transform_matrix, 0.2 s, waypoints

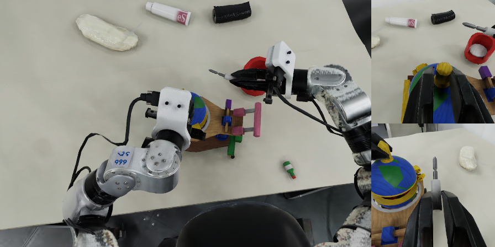R 369 -89 208, 36 89 -28, 93 -37 -1, 9. L 331 18 217, 86 -34 -38, -36 -93 2, 15. Camera 94 49 686, 37 -5 -93, -13 -99 0
right matrix: 0.108 0.928 0.356 0.369 0.255 -0.372 0.892 -0.089 0.961 -0.006 -0.277 0.208; gripper: 0.009
left matrix: 0.357 -0.363 0.861 0.331 -0.118 -0.932 -0.343 0.018 0.927 0.021 -0.375 0.217; gripper: 0.015

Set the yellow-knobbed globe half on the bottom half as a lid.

right matrix: 0.112 0.928 0.355 0.370 0.259 -0.372 0.891 -0.089 0.959 -0.008 -0.282 0.209; gripper: 0.000
left matrix: 0.355 -0.332 0.874 0.330 -0.106 -0.943 -0.315 0.016 0.929 0.019 -0.369 0.214; gripper: 0.000
